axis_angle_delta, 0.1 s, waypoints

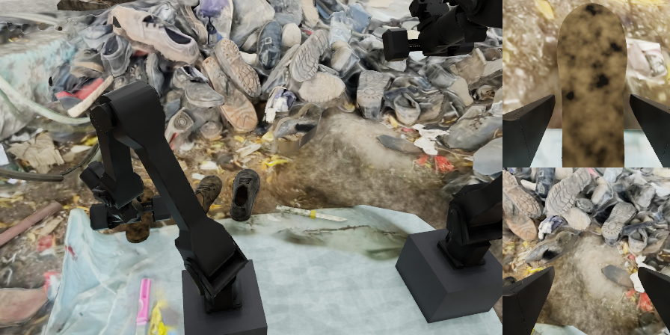R 351 -242 395, 75 -1 -66, -1 -100 1, 86. L 322 425 20, 55 -2 -84, 0 -100 2, 78. Camera -357 253 721, 75 -14 -64, -19 -98 0

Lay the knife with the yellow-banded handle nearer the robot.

right position: 0.0 0.0 0.0
left position: 0.0 0.0 0.6; rotation: -0.26 0.22 -0.94 0.3; gripper: 8.6
